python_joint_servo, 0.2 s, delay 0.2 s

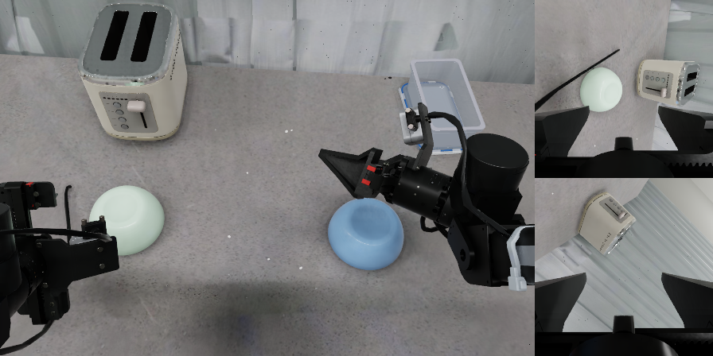R joints 1 91 27 47 -52 33, 351 -115 234, 58 79 -19, -45 50 74, 91. L joints -1 47 19 -11 -2 89, 272 258 193, 74 2 -67, 67 0 74, 89. Camera -5 1 748, 54 -3 -84, -3 -100 2
right.servo_j([0.012, 1.589, 0.465, 0.823, -0.906, 0.577])
right.gripper.move(0.091)
left.servo_j([-0.018, 0.823, 0.332, -0.189, -0.029, 1.556])
left.gripper.move(0.089)

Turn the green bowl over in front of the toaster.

right.gripper.move(0.092)
left.servo_j([-0.014, 0.820, 0.336, -0.204, -0.007, 1.576])
left.gripper.move(0.091)
